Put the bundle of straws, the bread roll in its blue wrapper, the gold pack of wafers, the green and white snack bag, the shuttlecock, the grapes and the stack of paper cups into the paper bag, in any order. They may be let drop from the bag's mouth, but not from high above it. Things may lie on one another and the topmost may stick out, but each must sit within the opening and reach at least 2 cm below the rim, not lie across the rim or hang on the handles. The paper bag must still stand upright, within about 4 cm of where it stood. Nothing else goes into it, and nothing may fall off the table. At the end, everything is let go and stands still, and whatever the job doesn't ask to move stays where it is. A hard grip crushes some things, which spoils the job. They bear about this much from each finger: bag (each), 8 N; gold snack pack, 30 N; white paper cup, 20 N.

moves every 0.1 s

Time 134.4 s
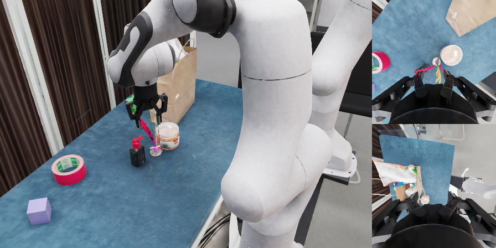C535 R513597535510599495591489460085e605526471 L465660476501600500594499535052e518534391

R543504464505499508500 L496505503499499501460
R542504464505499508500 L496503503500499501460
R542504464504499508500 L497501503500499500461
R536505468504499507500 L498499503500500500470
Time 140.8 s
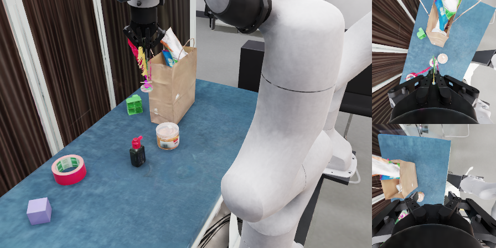C535 R530598520500600500592500460085e631533455 L466602491493599511598508483003e530528380

L502454553500522502497
L502464552499521502497
L502473551498519502497
L501482549497518502497
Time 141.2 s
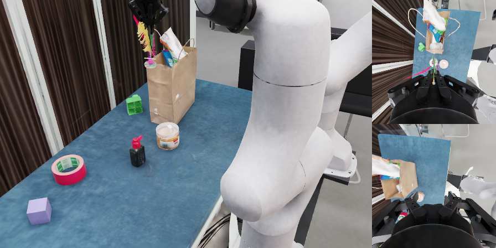C535 R530598520500600500592500460085e631533455 L469589504494598516592512464003e527530386

L501487549497518503497
L502492549497517503497
L504496550497517504497
L505501550497516504497
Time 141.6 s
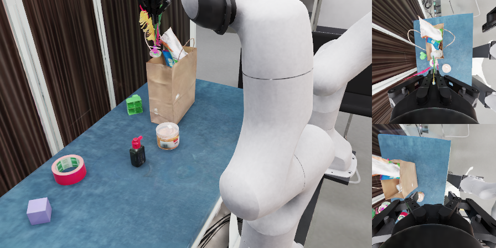C535 R530598520500600500592500460085e631533455 L472586517495598519585515449003e522534395

L506504550497516504497
L507507549498515504497
L506509549498515504497
L504519542498512504497
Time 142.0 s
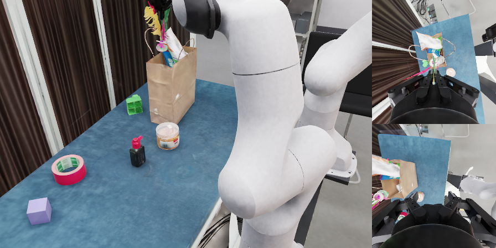C535 R530598520500600500592500460085e631533455 L477587530495598522575518437003e519539403

L502528536497510504497
L499539524497507503497
L496544517497504503497
L494548511498502503497
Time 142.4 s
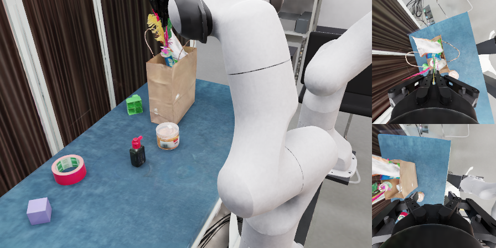C535 R530598520500600500592500460085e631533455 L478597537497598521571517431003e517544409

L494550506498501504497
L495546503498501504497
L495541500498500504497
L494527499498500504540
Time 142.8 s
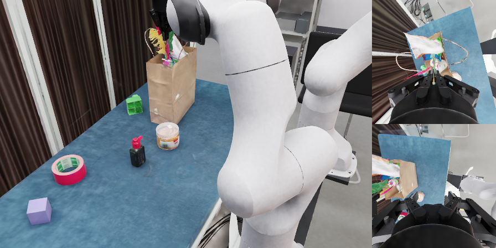C535 R530598520500600500592500460085e631533455 L478609538497598521570516431004e516545410

L494516499499500504540
L493508499499500504540
L493504499499500504535
L494504498498500504527
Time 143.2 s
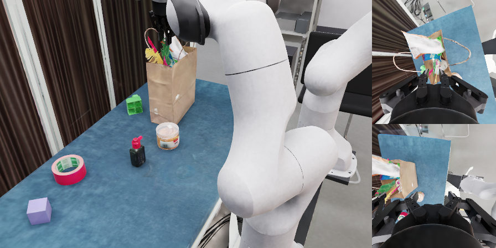C535 R530598520500600500592500460085e631533455 L478611538497598521570517431034e516545410

L494504498498500504519
L496504499498500503511
L498503499
L500503500
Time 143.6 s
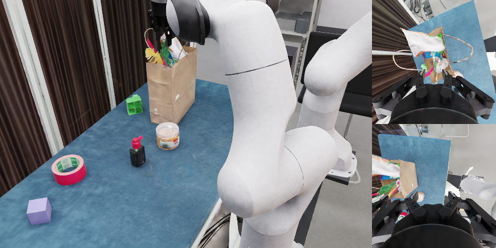C535 R530598520500600500592500460085e631533455 L476611538494598520569518430049e516545410

L501502501
L502501502
L501500502
hold
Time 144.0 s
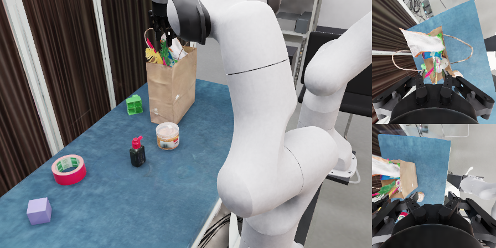C535 R530598520500600500592500460085e631533455 L477612538494598519569518430049e516545411

hold
hold
L500488499
L501476497
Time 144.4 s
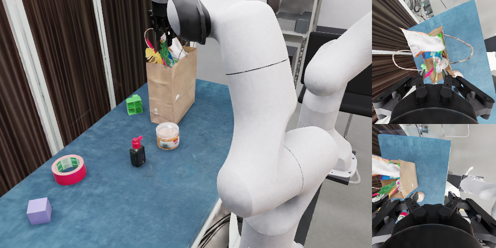C535 R530598520500600500592500460085e631533455 L477612538494598519570518430049e516545411

L502462494
L504451490
L506444488
L507440487499500497500
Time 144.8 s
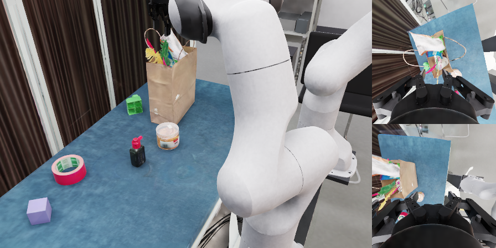C535 R530598520500600500592500460085e631533455 L476601537493598520570519431049e517544410

L510446483495501492536
L512453481492501486536
L512471484493502485533
L510486492496503486525
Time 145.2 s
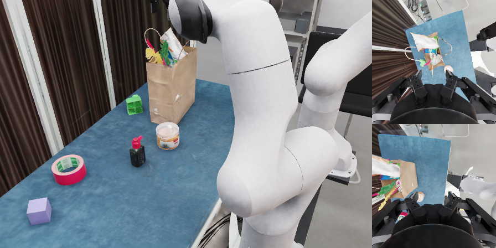C535 R530598520500600500592500460085e631533455 L478586530498599513572511432068e517544410

L508500497497504488517
L508505497498504489509
L507504497499504490500
L506500497500504492500
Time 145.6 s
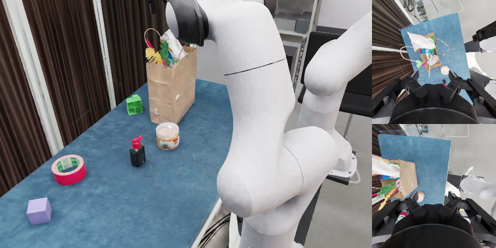C535 R530598520500600500592500460085e631533455 L479587529504599509573503432085e516547412

L506497498501504493500
L506495498501504494500
L506495499501505494500
L506495499501505495500
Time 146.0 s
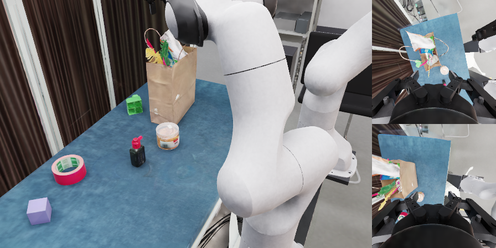C535 R530598520500600500592500460085e631533455 L479587528505599509573502432085e515547412

L506496500501505495500
L504497500501503496500
L502498500501502497500
hold
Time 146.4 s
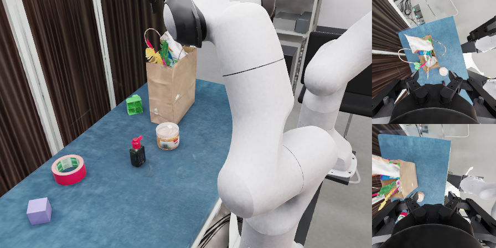C535 R530598520500600500592500460085e631533455 L480586528510599509571500429085e514547412

hold
hold
hold
hold
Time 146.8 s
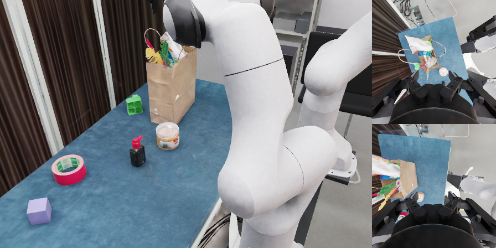C535 R530598520500600500592500460085e631533455 L480586528510599510570500429085e514548412

hold
hold
hold
hold
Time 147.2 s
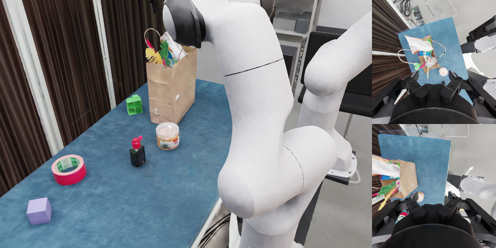C535 R530598520500600500592500460085e631533455 L480586528510599510570500429085e514548412

hold
hold
hold
hold
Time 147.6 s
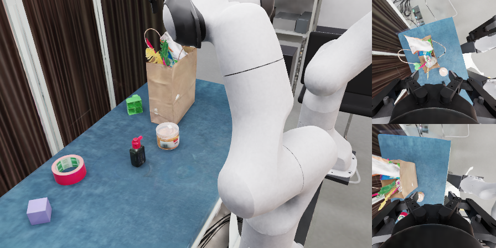C535 R530598520500600500592500460085e631533455 L480586528510599510570500429085e514548412

hold
hold
hold
hold
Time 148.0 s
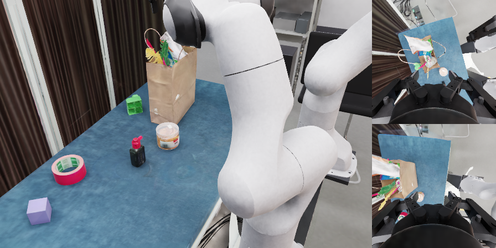C535 R530598520500600500592500460085e631533455 L480586528510599510570500429085e514548412

done
